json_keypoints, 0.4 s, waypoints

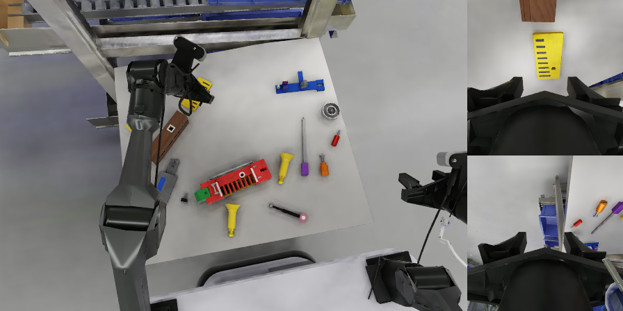R 208 -325 147, 55 -6 -83, 10 99 0, 58. L 547 109 69, 35 -30 -89, 67 74 1, 59. Camera 161 84 750, 27 -6 -96, -19 -98 1
{"right": {"points": [141.6, -317.4, 246.7, 203.8, -363.6, 147.0, 212.0, -285.7, 146.8]}, "left": {"points": [505.5, 144.9, 176.0, 573.5, 137.7, 69.7, 520.4, 79.4, 68.9]}}

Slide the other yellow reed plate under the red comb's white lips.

{"right": {"points": [141.4, -317.3, 246.8, 203.6, -363.2, 147.1, 211.8, -285.9, 146.9]}, "left": {"points": [510.1, 146.3, 177.4, 583.0, 136.2, 74.9, 531.9, 76.9, 74.3]}}
